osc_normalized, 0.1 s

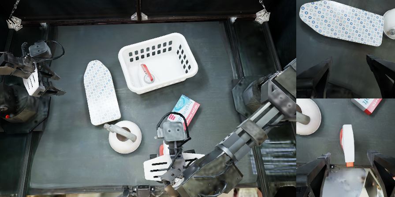R -217 -82 177, 35 0 -94, 6 -100 2, 62. L 38 280 146, 6 -55 -83, -87 -43 22, 62. Camera -250 -13 773, 34 -2 -94, -4 -100 1

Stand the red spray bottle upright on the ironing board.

[0.011, -0.003, -0.048, -0.001, 0.001, 0.003, -1.00, 0.000, 0.000, 0.000, 0.000, 0.000, 0.000, -1.00]
